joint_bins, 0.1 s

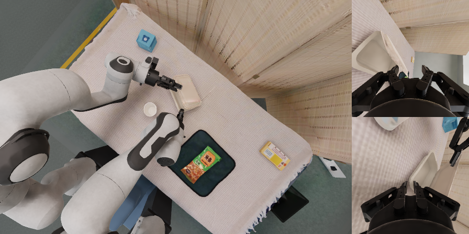R joints 66 46 -36 -111 146 167 107, 592 33 42, 62 25 -74, 69 28 67, 19. L joints 9 36 -4 -109 -90 113 8, 666 121 153, 34 -90 -28, 10 -26 96, 70. Camera 526 10 877, 4 4 -100, 64 -77 -1

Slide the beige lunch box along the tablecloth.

101 123 160 132 88 146 154 1 126 128 128 132 131 131 123 210
